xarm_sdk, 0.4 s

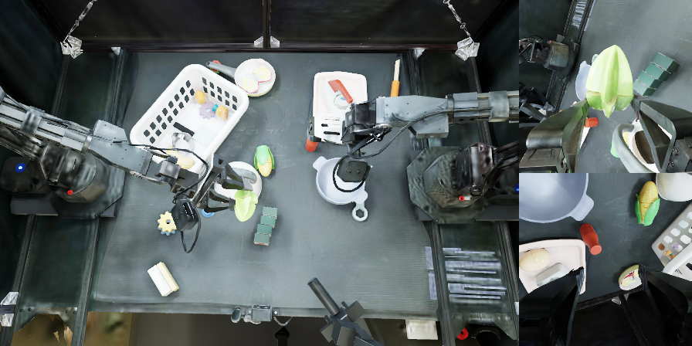R 75 -134 160, 21 34 -92, -9 94 33, 61. L -76 48 172, -19 -85 -49, -41 52 -75, 45. Camera -279 -2 925, 32 2 -95, 2 -100 -1
right.set_servo_cartesian([74.6, -133.6, 160.1, 160.4, 13.0, -179.4])
right.set_gripper_position(842)
left.set_servo_cartesian([-76.4, 47.8, 171.6, -123.0, -26.7, -176.3])
left.set_gripper_position(631)

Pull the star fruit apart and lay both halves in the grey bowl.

right.set_servo_cartesian([75.1, -134.8, 171.6, 146.5, 17.3, -181.6])
right.set_gripper_position(850)
left.set_servo_cartesian([-35.2, 21.3, 212.7, -109.9, -21.2, -179.3])
left.set_gripper_position(3)
